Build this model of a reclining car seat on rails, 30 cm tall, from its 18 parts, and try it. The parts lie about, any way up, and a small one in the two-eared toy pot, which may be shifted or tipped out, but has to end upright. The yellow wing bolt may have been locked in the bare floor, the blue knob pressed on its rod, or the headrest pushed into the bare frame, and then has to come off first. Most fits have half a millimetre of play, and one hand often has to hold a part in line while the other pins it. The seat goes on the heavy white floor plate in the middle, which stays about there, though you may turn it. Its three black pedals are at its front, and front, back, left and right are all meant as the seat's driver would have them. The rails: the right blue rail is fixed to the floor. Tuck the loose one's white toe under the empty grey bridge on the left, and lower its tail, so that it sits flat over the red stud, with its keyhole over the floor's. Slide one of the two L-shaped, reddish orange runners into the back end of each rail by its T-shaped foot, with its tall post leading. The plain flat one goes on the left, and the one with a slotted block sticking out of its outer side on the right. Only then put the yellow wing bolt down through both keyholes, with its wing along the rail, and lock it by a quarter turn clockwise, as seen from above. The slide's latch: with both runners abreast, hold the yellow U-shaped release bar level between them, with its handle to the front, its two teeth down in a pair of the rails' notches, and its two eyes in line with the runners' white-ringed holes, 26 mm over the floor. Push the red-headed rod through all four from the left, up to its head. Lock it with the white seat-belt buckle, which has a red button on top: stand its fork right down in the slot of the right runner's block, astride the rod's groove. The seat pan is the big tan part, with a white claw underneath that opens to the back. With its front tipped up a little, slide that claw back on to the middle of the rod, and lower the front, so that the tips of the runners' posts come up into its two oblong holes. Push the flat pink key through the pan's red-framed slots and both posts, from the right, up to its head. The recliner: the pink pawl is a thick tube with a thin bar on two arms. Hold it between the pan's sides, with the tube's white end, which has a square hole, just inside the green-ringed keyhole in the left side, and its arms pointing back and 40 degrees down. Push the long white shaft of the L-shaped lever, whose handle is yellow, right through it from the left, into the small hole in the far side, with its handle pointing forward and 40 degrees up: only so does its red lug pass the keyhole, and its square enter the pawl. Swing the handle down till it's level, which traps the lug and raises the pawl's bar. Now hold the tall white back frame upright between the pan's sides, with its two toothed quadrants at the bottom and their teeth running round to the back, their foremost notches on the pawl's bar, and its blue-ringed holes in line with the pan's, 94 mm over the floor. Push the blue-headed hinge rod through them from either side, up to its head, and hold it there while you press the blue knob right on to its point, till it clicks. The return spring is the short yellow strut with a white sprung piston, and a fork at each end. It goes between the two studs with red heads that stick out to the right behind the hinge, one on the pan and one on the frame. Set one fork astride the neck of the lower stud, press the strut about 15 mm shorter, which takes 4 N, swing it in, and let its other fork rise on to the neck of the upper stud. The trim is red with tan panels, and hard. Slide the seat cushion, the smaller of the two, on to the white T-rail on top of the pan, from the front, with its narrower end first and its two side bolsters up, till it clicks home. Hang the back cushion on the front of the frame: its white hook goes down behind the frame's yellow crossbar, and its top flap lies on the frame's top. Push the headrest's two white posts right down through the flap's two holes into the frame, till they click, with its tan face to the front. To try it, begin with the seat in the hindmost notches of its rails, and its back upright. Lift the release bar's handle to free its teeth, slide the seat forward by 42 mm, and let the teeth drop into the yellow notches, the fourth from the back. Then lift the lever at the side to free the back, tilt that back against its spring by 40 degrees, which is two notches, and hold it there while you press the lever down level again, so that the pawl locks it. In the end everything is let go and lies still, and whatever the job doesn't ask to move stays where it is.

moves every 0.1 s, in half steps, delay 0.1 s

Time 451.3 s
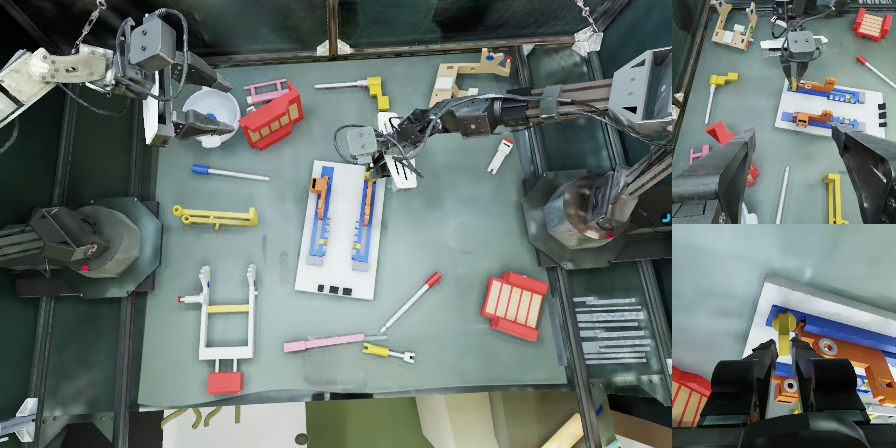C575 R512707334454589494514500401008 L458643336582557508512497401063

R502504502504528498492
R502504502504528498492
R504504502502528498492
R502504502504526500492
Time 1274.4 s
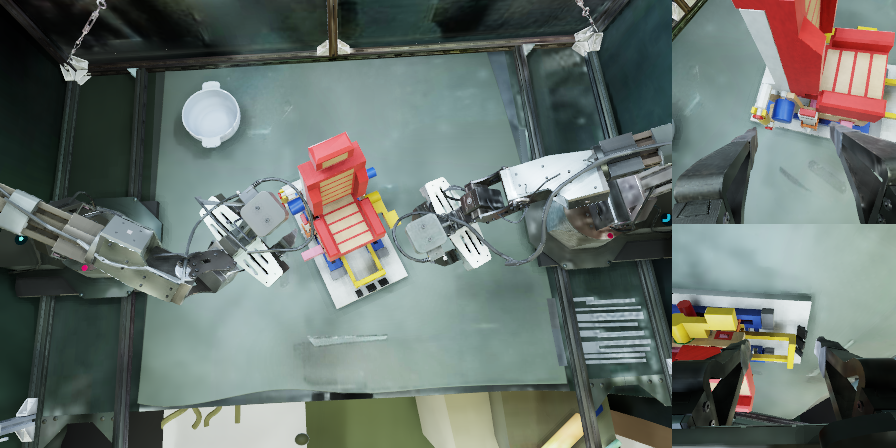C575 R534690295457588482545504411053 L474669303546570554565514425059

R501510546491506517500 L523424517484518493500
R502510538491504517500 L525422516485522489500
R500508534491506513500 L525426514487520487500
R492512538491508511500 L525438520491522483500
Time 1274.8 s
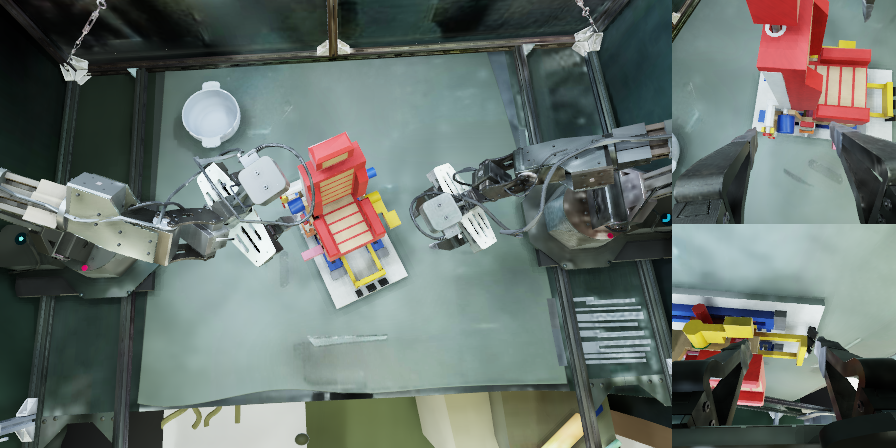C575 R535691300448583478545504411053 L476659307553574542556508417059

R488516535491506511500 L525448520493524482500
R488516533493508510500 L523458517495518482500
R488518529494508506500 L517474513497512486500
R486518527494506506500 L514486507499510490500
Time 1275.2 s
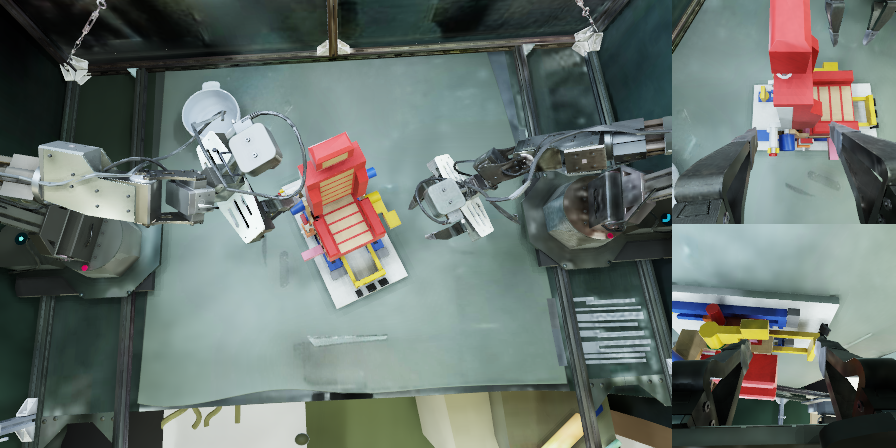C575 R533692304442578475545505411053 L479652311563570534547501412059

R488520529494506504500 L510490503500508492500
R490518527494506502500 L510492505500508494500
R495516520496506500500 L508494502500506496500
R495514518496506502500 L508494500
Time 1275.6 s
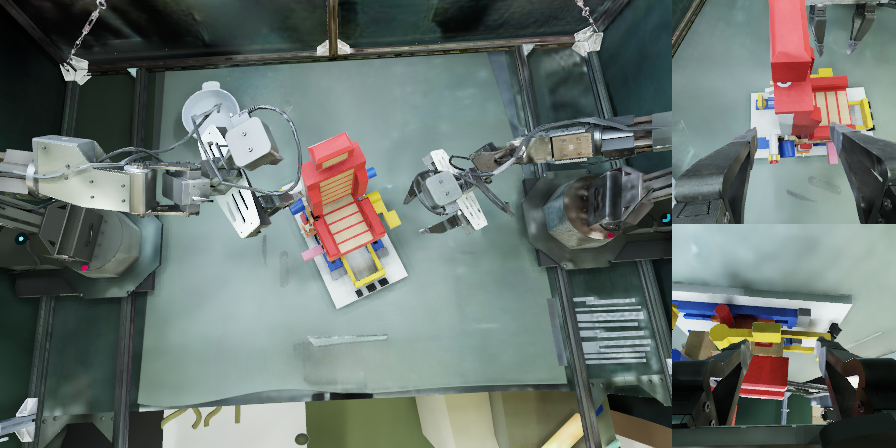C575 R531694307439575474544504410053 L479651312566568532543500410059

R493514520 L508494499
R493516524496504502500 L506496498
R495516522 L506496498
R499512516 L506496498
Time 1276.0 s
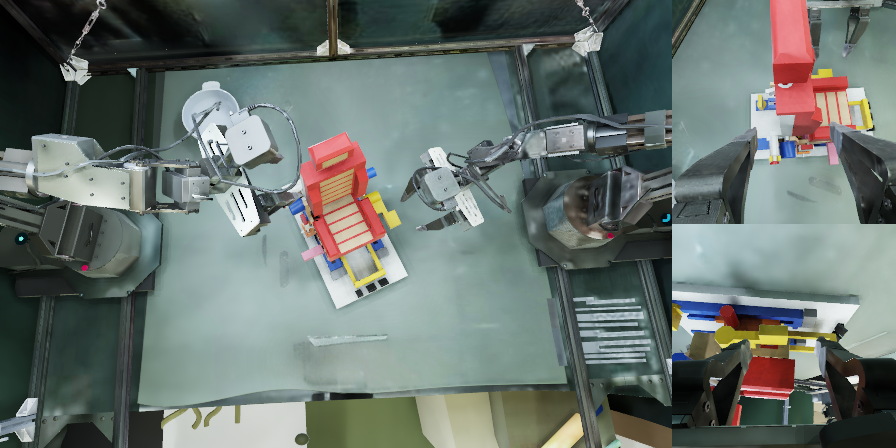C575 R530695309438573473544505411053 L479651312566568532543500410059

R499510510 L508496499
R501510510 L508494499
R501510510 L506498500
R500508508 L506496500
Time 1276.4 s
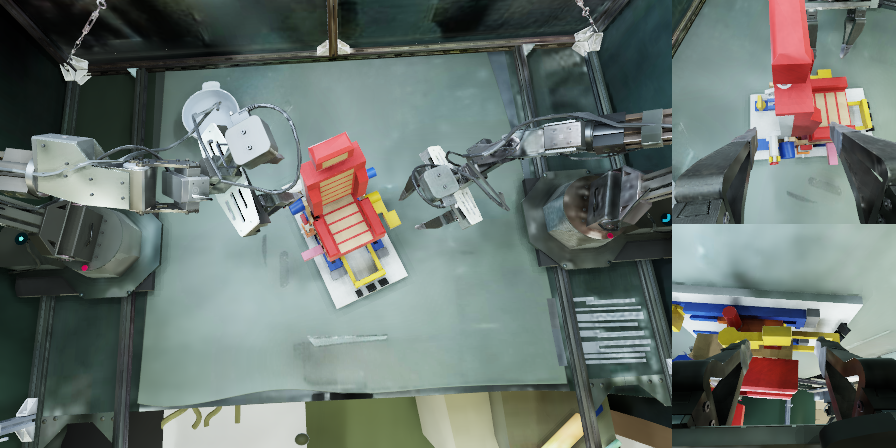C575 R530695309437573473544504410053 L479651312566568531543500410059

R501510510 L504496498
R501510510 L506496498
R501510510 L506496498
R501508510 L504496498
R501508510 L506498498
R502506506 L506498500
R502506506 L506498498
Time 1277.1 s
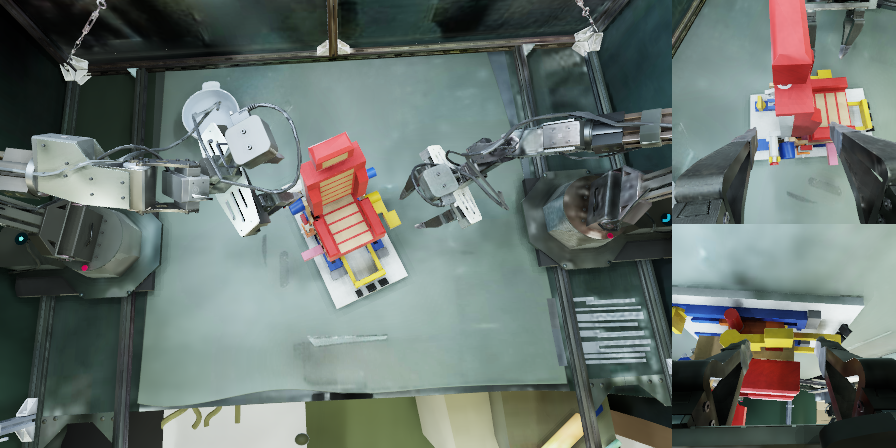C575 R530695309438573473544504410053 L479651312566568531543500410059

R502506506 L506496498
R502506504 L504496498
R500506506 L504496498
R502506504 L506498498
R500504506 L506498498
R500504506 L506496498
R502506504 L504496498
R500504506 L504496500
R496510506 L510500501
R494516504 L516506503
R486520503 L524512507
R482522503 L530518508
R484516501 L526512506
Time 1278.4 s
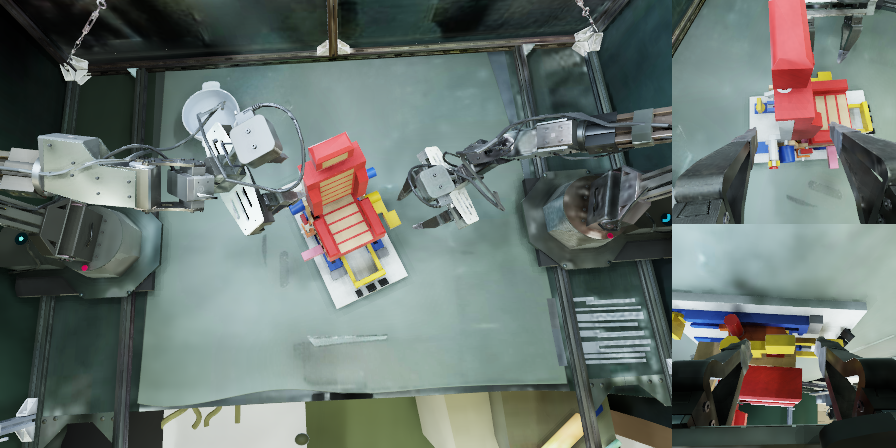C575 R529698310438574473543503410053 L481653313566568531543500410059

R484510501 L524508505
R484508501 L524506505
R482506501 L522504505
R480506501 L522504505
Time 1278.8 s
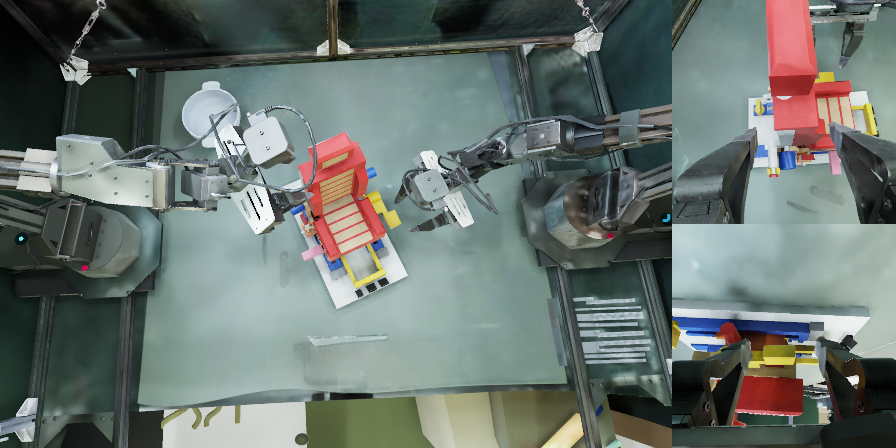C575 R528701309439574473543503410053 L484655314566568531543500409059

R480506501 L522502505
R482502501 L520500505
R484500501 L518500501
R486500501 L518498503
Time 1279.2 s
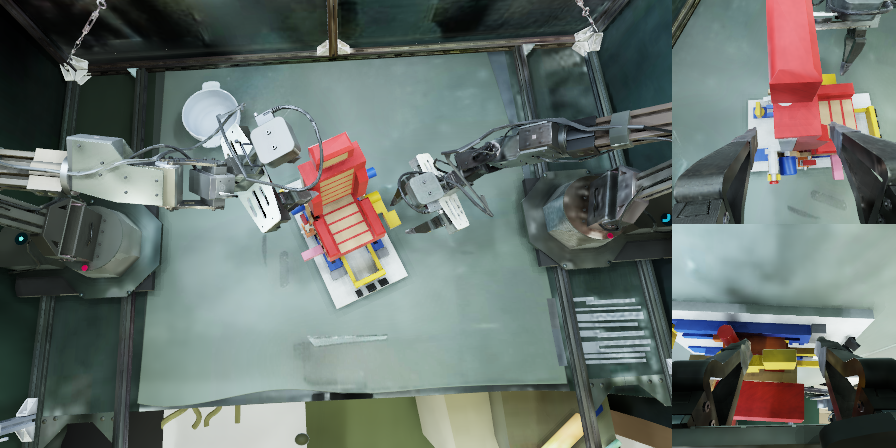C575 R526702308438574473543503410053 L485657314566568531542500409059

R488500503 L516496503
R490498503 L512492501
R490496503 L512492499
R490496503 L512490499
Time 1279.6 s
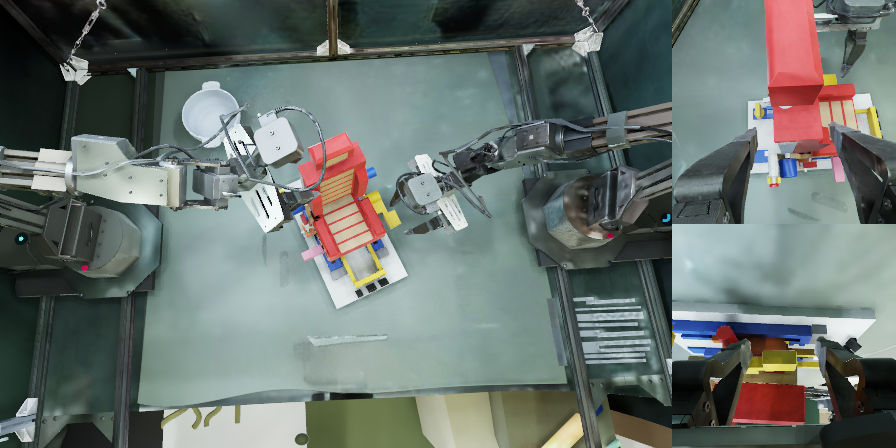C575 R526703308438574473543502410053 L486658315566568531542501409059

R490496503 L512492499
R490496505 L512492499
R490496503 L512492499
R494498502 L512492499
R494498502 L512492499
R494498502 L510490499
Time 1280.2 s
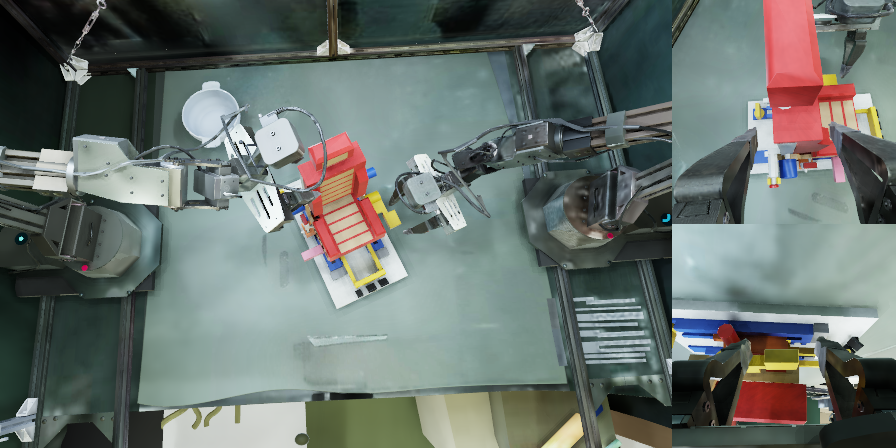C575 R525702308438574473543503410053 L486658315566568531542501409059

R496498502 L506492500
R494496502 L502494500
R494498502
R494498502
R496496502 L502496500
R496496502 L502496500
R494496502
R492496501
R490494499
R488494499
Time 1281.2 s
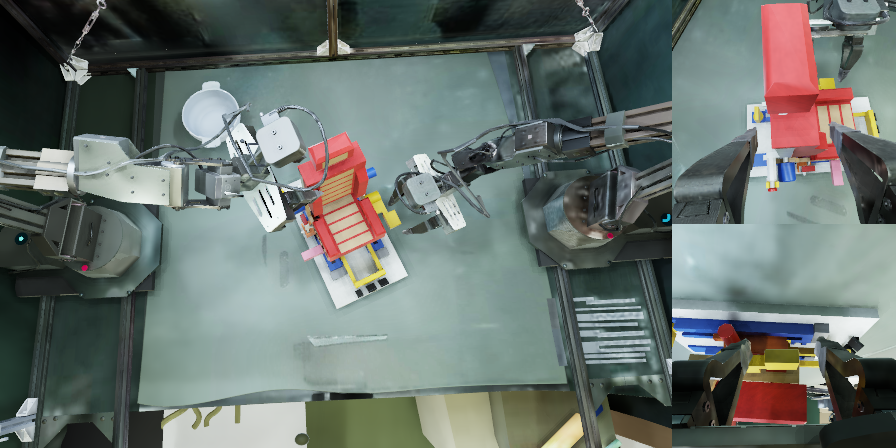C575 R525702308438574473543503410053 L487657315567568531542500409059

R486494499
R490494501
R494498502
R494496502
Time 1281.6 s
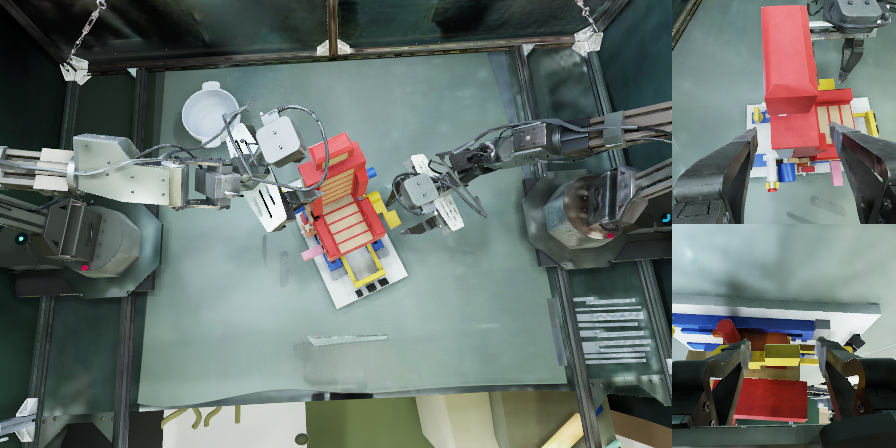C575 R524702308438574473543503410053 L487657315567568531542500409059

R494496502
R494496504
R494496504
R494496502
R494496504
R494496504
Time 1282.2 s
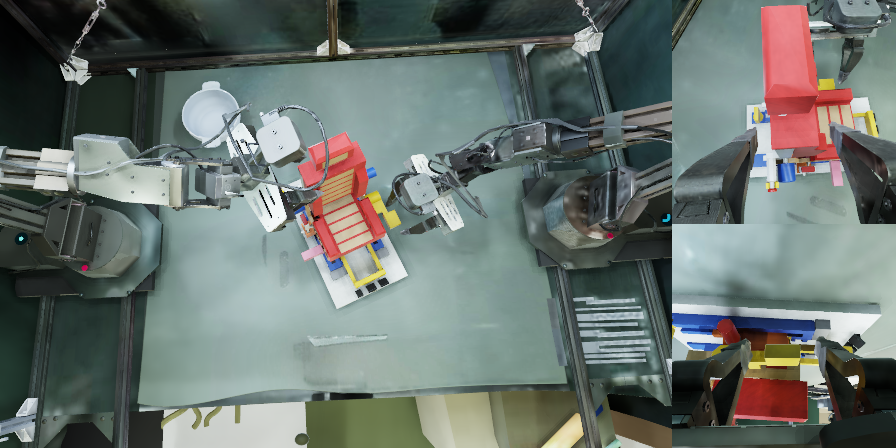C575 R524702308438574473543503410053 L487657315567568531542500409059

R496498502
R496498502
R496498502
R494496502
R496498502
R496498502
R496498502
R496498502500502502460 L500500500500500498479
R494496502500502502460 L500500500500500500479
R498498500500500500461 L498502500500500500488
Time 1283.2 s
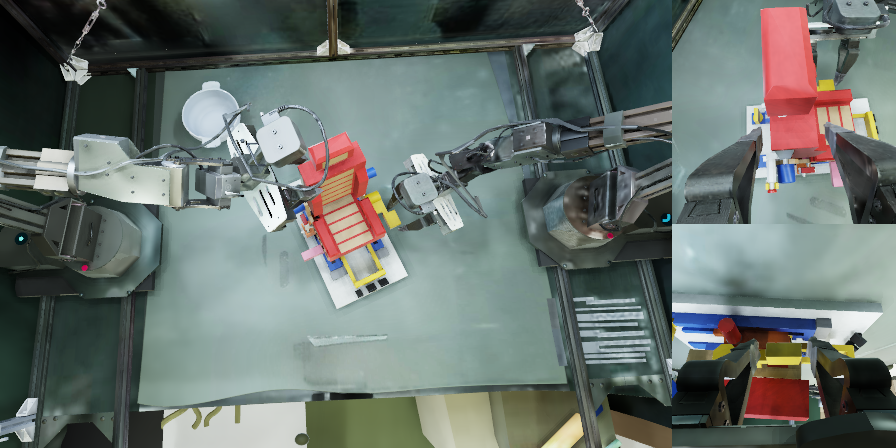C575 R523702308438573473542503410030 L487656315567567531542500409040

R498498500500500500471
R496498502500500500471
R498498500500500500471
hold
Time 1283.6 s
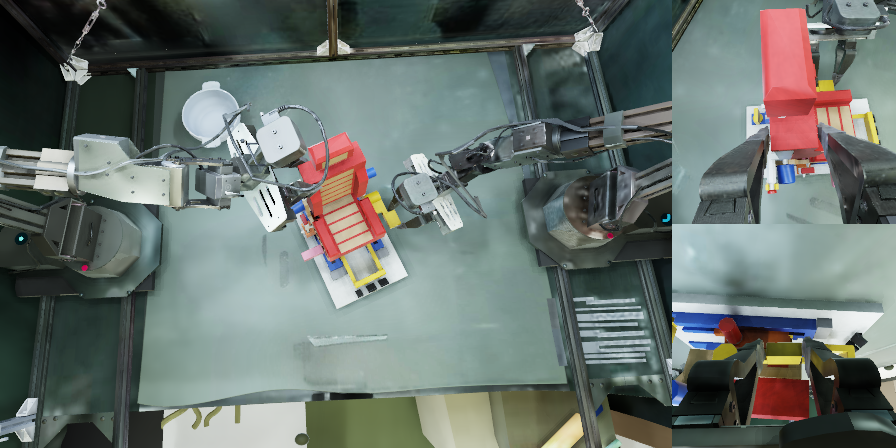C575 R523702308438574474543504410030 L487656315567567531542500409039

hold
hold
hold
hold
hold
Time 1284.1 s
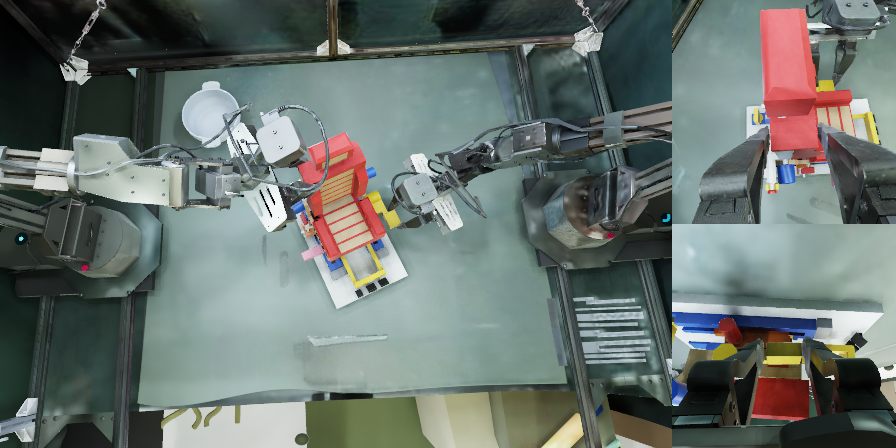C575 R523702308438574474543504410030 L487656315567567531542500409039

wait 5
R498496500496500500490
R498494500490500497490
R498492502484500493490
R498490500483498491490
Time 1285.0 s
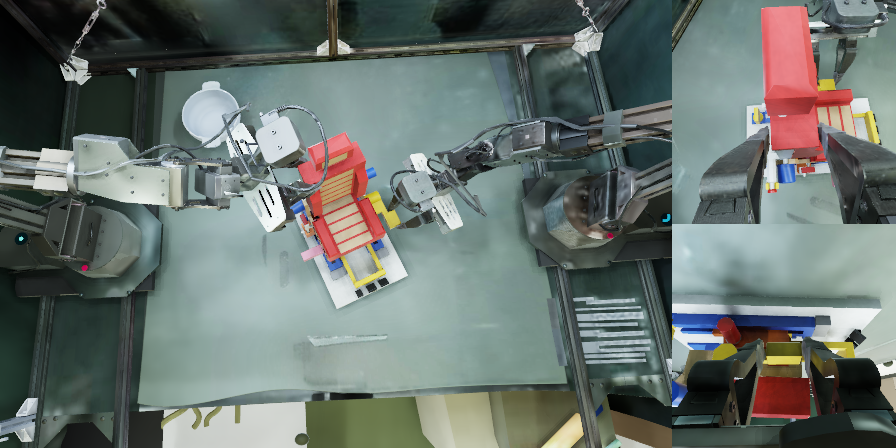C575 R523701308439574470542498409030 L487657315567567531542500409039

R500492502483498491490
R500492504482498493490
R500492504481500491490
R500492502481500491490
